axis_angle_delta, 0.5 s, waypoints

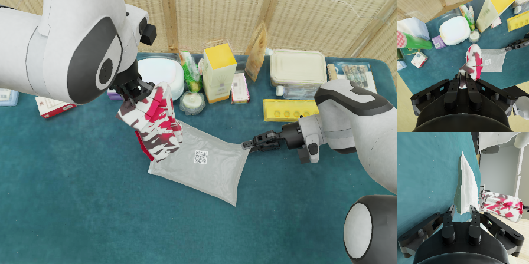R 545 -128 43, -23 90 -38, -9 37 92, 40. L 545 179 315, 0 1 -100, -28 -96 -1, 12. Camera 272 10 866, 35 2 -94, 9 -100 1

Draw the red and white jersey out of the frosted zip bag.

right position: 0.0 0.1 0.0; rotation: 0.27 -0.05 0.96 0.1; gripper: 0.0
left position: 0.0 0.2 0.1; rotation: 0.71 0.35 0.61 0.2; gripper: 0.0
